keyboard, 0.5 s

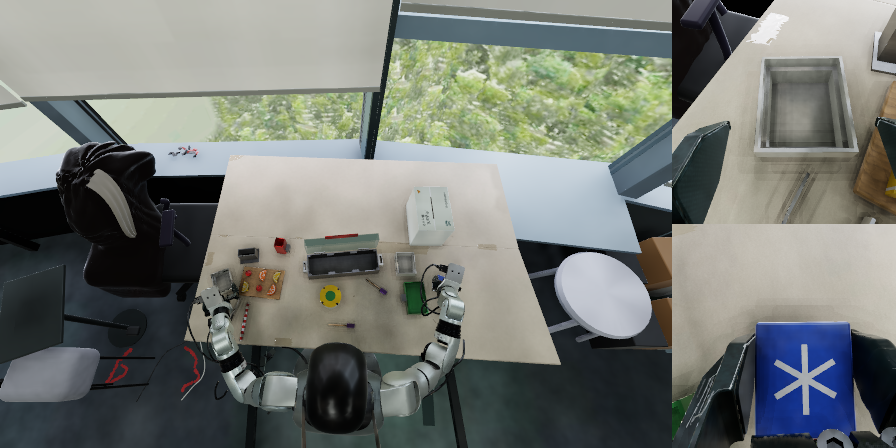R 366 1021 263, 22 78 58, 94 -1 -35, 50. L -399 995 227, -33 51 79, 92 -1 39, 82. Camera 1050, -1 90 43, 100 1 0

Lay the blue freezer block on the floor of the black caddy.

R> a52 r42 w18 i4 q4 x10
